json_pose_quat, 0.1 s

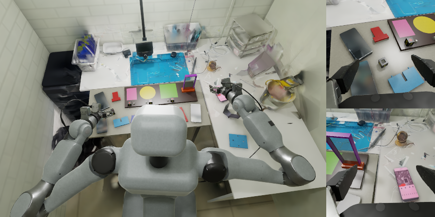R 549 -335 199, 81 20 -56, 26 -97 3, 100. L 372 352 126, 73 -10 -67, -4 -99 11, 88. Camera -187 -14 1140, 50 1 -87, 4 -100 1
{"right": {"position": [0.549, -0.335, 0.199], "rotation": [0.049, -0.874, -0.121, -0.467], "gripper": 0.100}, "left": {"position": [0.372, 0.352, 0.126], "rotation": [0.056, 0.914, 0.004, 0.401], "gripper": 0.088}}

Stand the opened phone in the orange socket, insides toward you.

{"left": {"position": [0.349, 0.371, 0.098], "rotation": [0.023, 0.953, 0.045, 0.298]}}
